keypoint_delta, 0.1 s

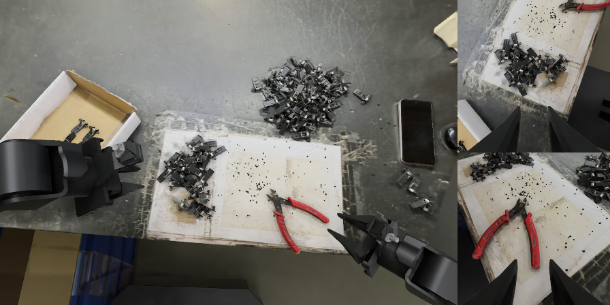R 223 549 11, -64 59 50, 62 0 79, 36. L -166 437 87, 46 88 15, 28 1 -96, 30. Camera 600, -1 96 29, 100 1 0

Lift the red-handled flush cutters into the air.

R501499499499503497505502503 L508506498500500492499500501
